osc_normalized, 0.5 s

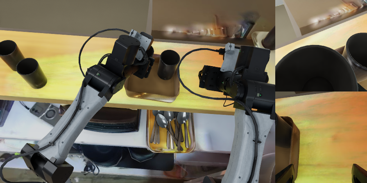R 368 -242 374, 66 11 -75, 0 -99 -15, 70. L 442 -19 352, 75 -39 -53, -46 -89 0, 69. Camera -3 5 942, 46 -2 -89, 5 -100 5

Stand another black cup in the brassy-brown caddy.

[0.000, 0.000, 0.000, 0.000, 0.000, 0.000, -0.43, 0.061, 0.054, -0.143, 0.001, 0.001, -0.001, -0.29]
